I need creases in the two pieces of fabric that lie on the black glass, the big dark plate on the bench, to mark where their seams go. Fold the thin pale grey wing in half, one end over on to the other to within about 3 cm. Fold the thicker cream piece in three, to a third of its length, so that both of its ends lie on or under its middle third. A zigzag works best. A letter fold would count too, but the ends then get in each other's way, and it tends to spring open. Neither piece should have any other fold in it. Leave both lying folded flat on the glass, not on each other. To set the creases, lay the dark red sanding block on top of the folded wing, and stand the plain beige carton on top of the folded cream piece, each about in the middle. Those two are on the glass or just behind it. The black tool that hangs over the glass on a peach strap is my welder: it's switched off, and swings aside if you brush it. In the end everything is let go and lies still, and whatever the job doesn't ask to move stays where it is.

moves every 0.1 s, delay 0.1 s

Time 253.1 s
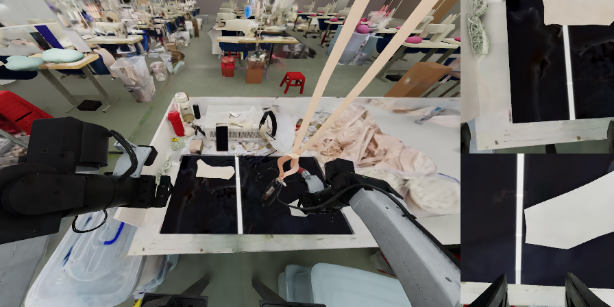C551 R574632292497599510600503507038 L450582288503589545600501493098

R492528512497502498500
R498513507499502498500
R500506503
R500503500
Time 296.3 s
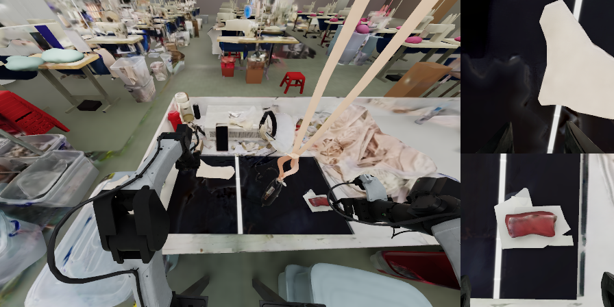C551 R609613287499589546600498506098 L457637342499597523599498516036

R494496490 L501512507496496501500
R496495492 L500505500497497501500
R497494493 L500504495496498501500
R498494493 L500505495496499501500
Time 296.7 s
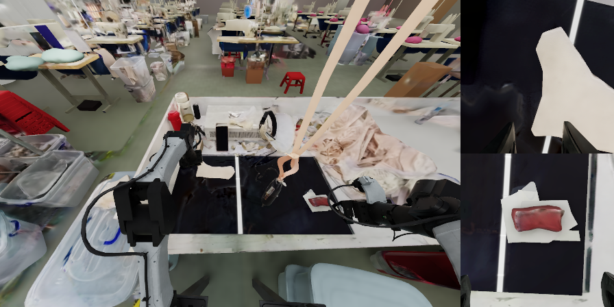C551 R608614286498589545600499507098 L457639344499597522598497519035

R499494495 L500505495497499501500
R500496497 L500505496497499501500
L500505497497499501500
L501505497
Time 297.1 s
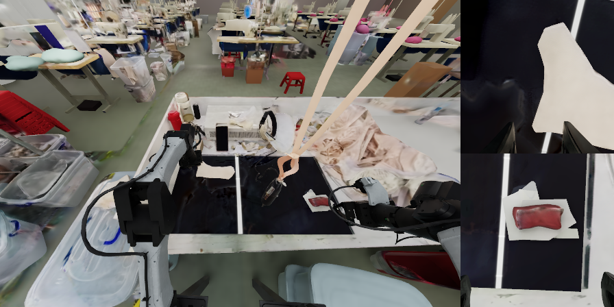C551 R608612285499589546600498507098 L457639344498598520598498520035

L501503498
hold
hold
hold
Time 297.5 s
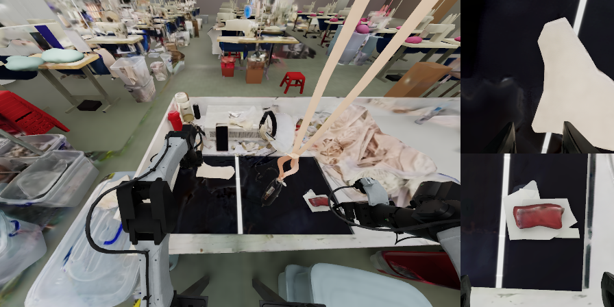C551 R608612285499589545600498507098 L457640343497598519598499520035

hold
L499504500501500501500
L499508500
L499517498503500501500
L500522499505500501500
L500520501507500501500
L500507509510500501500
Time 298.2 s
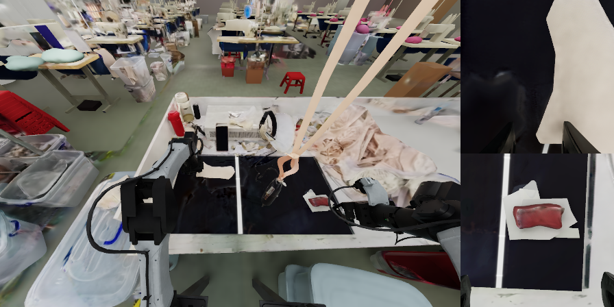C551 R608612285499589545600498507098 L457651339496599516598501521035

L500500513511500501500
L500503511508500501500
L500504507506500501500
L500504504504500500500
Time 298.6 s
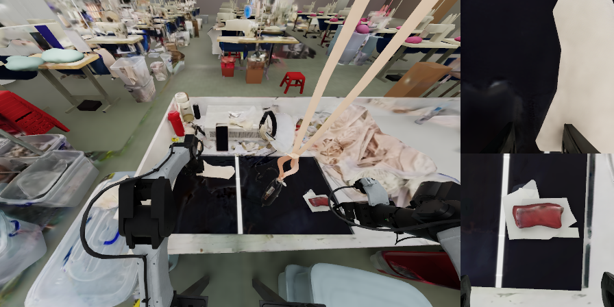C551 R608612285499589545600498507098 L457651342496598522598500520035

L500504502503500500493
L500504501502500500493
L499505500501500500491
L498505498500499500494
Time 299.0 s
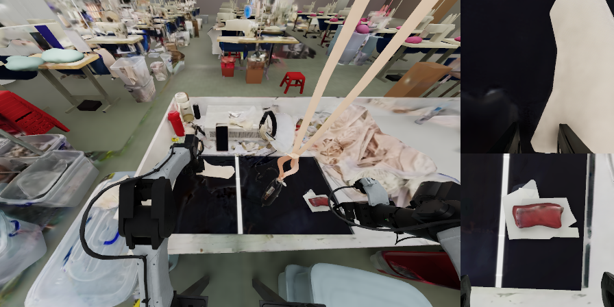C551 R608612285499589545600498507098 L458651343496597524598499520026

L498505497500499500491
L498505497499499501494
L498505496499500501493
L497505496498500501495
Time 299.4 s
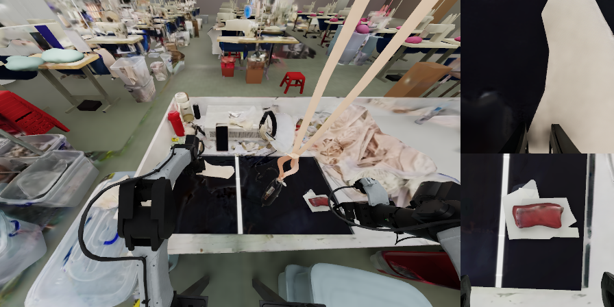C551 R608612285499589545600498507098 L458651343496596526598498520017

L497505496498500501493
L498506496497500500495
L499506496497500500495
L499507495
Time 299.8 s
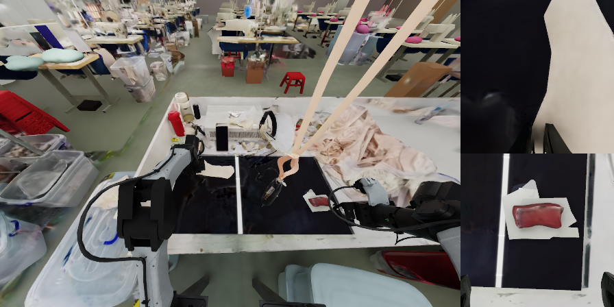C551 R608612285499589545600498507098 L458651343495596527598499520009

L499506496497500500492
L499506497498500500492
L499506497498500499493
L499506497
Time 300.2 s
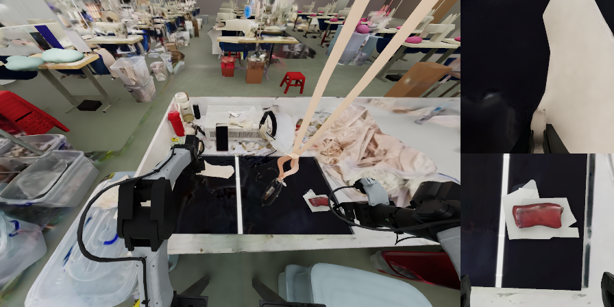C551 R608612285499589545600498507098 L458651343496596527598499520008

L500506497
L500506497
L500505497
L500505497
L500505497
L500505497
L500505497
L500505497
L500505497
L500505497
L500505497
L500501498500501501493
L500496498503501501493
L502482498509504503493
L503468499514506505493
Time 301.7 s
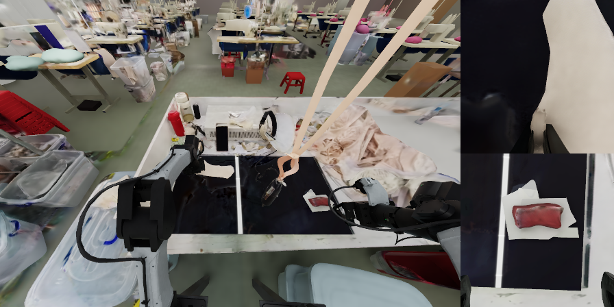C551 R608612285499589545600497507098 L458651343496596529598498520008

L508450499515513506493
L514432503516518507493
L522416509513523505493
L531402513511526502493
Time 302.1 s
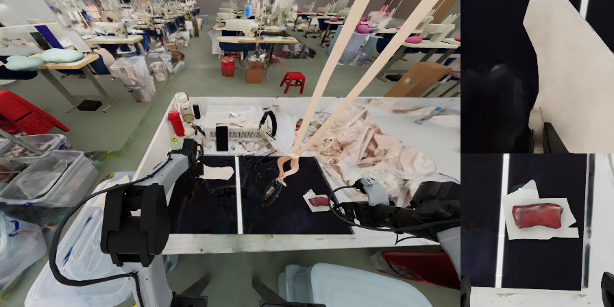C551 R608612285499589545600497507098 L459644338496595530600503505008

L543395512507527499493
L550396505504527496493
L560415493501525495493
L566440482498523494493
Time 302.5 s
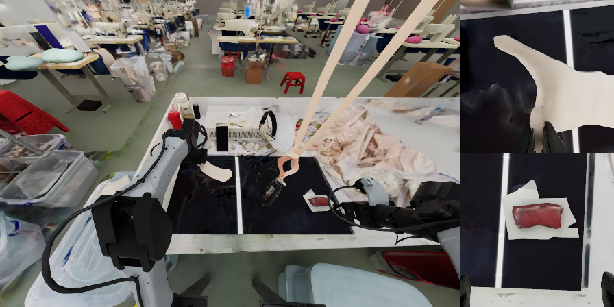C551 R608612285499589545600497507098 L471618342505594534598501483008

L569468476495520494493
L568479478496518494493
L563483484501515494493
L559483489505512494493
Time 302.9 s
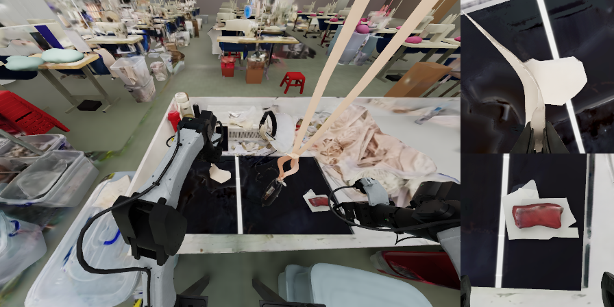C551 R608612285499589545600497507098 L488619335512597522595496468008

L555485493512510493493
L553488497518508492493
L550486501526505490493
L549475511535503488493
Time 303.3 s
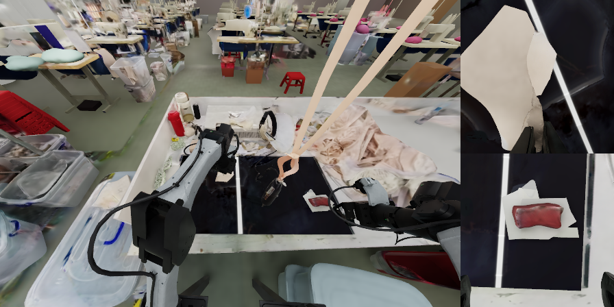C551 R608612285499589545600497507098 L501629327514597519591495458008

L544476516537501488493
L543472526540500487493
L537461531537499487493
L532452533534498488493
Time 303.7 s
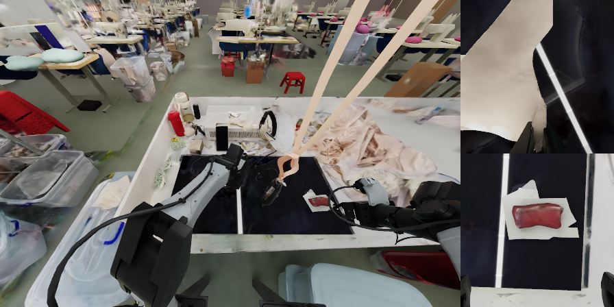C551 R608612285499589545600497507098 L508641322518593531590498456008

L526443533529498489493
L521441528524499490493
L518442523521500490493
L517445519518500491493
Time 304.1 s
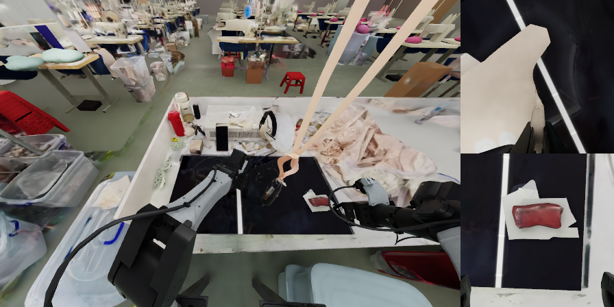C551 R608612285499589545600497507098 L511641326520589542590500457008

L516446516517501492493
L515447515516501492493
L514451514515501493493
L511461511511501494493
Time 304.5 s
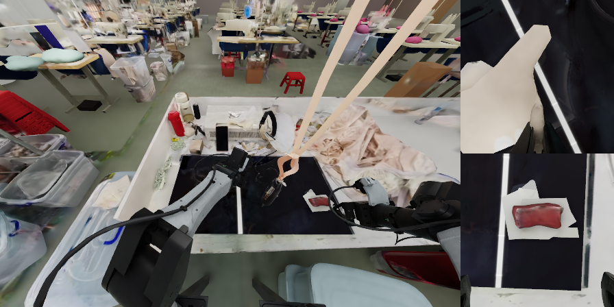C551 R608612285499589545600497507098 L513633328523584549590500457008

L507476508507500497493
L503489505503500499493
L501498501
hold
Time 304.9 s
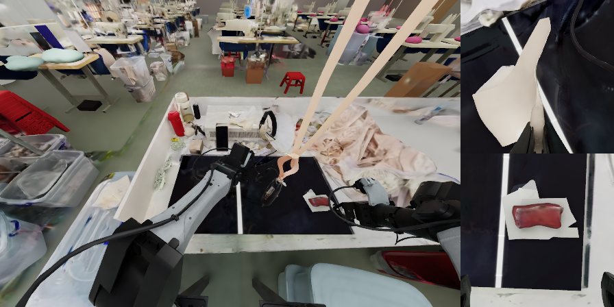C551 R608612285499589545600497507098 L515627330526580554590500457008

hold
L497502500501498500493
L495504500502497499493
L489510501505492498493
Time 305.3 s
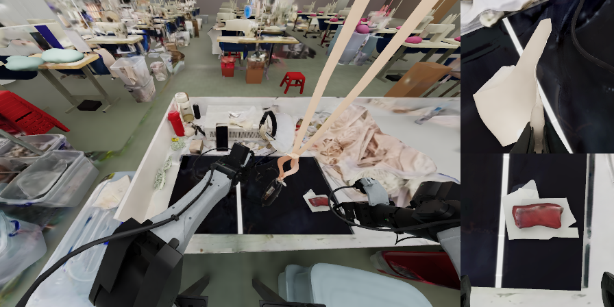C551 R608612285499589545600497507098 L515627331526579556591500458008

L482517501507488498493
L474521503507482498493
L469519508507478497493
L468514510504476498493
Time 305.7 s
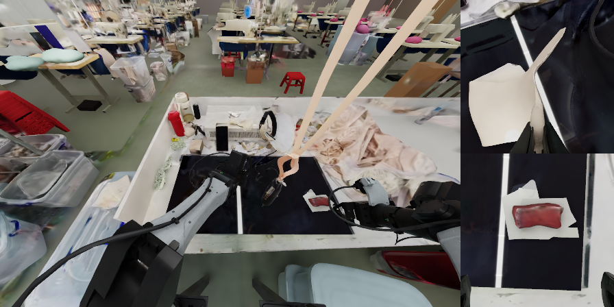C551 R608612285499589545600497507098 L509633330518576563596500472008

L466512511500474498493
L467514509494474499493
L470520507488475500493
L474528504482477501493
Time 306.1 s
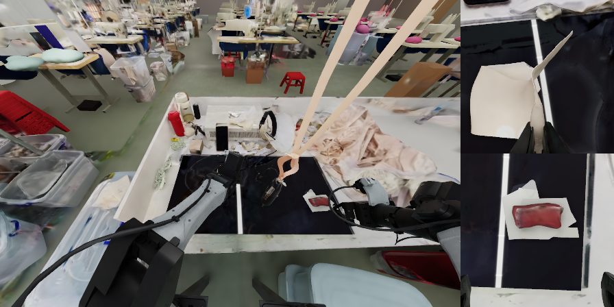C551 R608612285499589545600497507098 L504632334508575566600497492008

L476538497476479502493
L477545490472482502493
L478546486469484502493
L480546483469488501493
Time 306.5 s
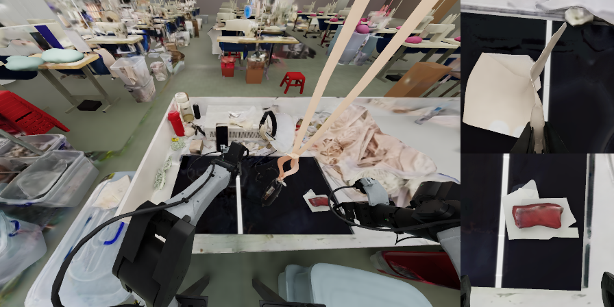C551 R608612285499589545600497507098 L501636339498585552599495512008

L483545481469490500493
L485541478473493500493
L488537477477496500493
L490531477482498501493
